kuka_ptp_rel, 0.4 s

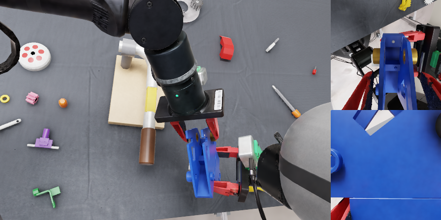R joints 0 135 -17 -82 -54 65, 189 -4 222, 23 90 -38, 87 -36 -33, 64. L joints -46 150 -54 -34 58 -71, 241 26 291, -48 -48 -74, -10 -80 59, 49. Camera 153 198 700, 31 -25 -92, -10 -97 24

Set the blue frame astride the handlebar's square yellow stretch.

R: GRIP(23.5)
L: PTP_REL {A1 0.24, A2 -0.16, A3 -0.03, A4 0.12, A5 0.13, A6 0.17}
L: GRIP(48.3)
